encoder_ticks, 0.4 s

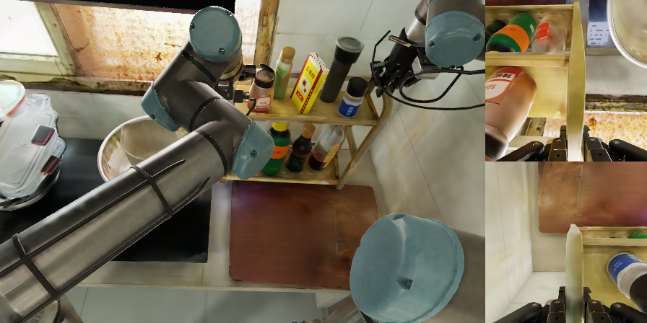R joints 73 -82 72 -88 -90 -16, 595 -344 415, 13 -3 -99, 0 100 -3, 19. L joints 46 -89 93 -125 -67 -39, 605 45 414, 62 -5 -79, 0 100 -7, 17. Camera 12 36 919, 57 -5 -82, 2 -100 7
2881,1117,2863,1049,1026,1860,19,2568,1039,3103,620,1283,1607,17

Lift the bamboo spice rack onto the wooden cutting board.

2867,1057,2930,1040,1029,1846,0,2531,991,3151,637,1302,1573,0
